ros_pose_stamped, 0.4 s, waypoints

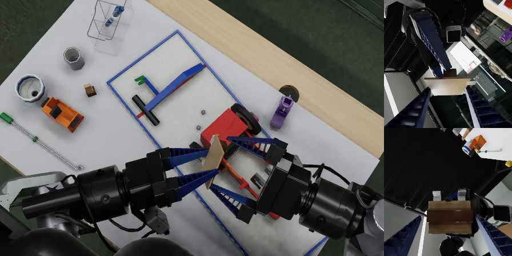R 314 56 264, -16 99 -4, -76 -15 -64, 97. L 300 73 267, 77 -64 1, 47 55 -69, 59. Camera 146 -2 1197, 19 14 -97, 59 -81 0
right_pose: {position: {x: 0.3136, y: 0.0562, z: 0.2636}, orientation: {x: -0.676, y: 0.255, z: 0.342, w: 0.601}}
right_gripper: {position: 0.0974}
left_pose: {position: {x: 0.3004, y: 0.0735, z: 0.2667}, orientation: {x: -0.025, y: 0.703, z: -0.473, w: 0.530}}
left_gripper: {position: 0.0593}

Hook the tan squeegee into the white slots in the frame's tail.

right_pose: {position: {x: 0.3119, y: 0.0618, z: 0.2624}, orientation: {x: -0.675, y: 0.258, z: 0.344, w: 0.600}}
right_gripper: {position: 0.0578}
left_pose: {position: {x: 0.3005, y: 0.0735, z: 0.2668}, orientation: {x: -0.026, y: 0.704, z: -0.472, w: 0.530}}
left_gripper: {position: 0.0189}
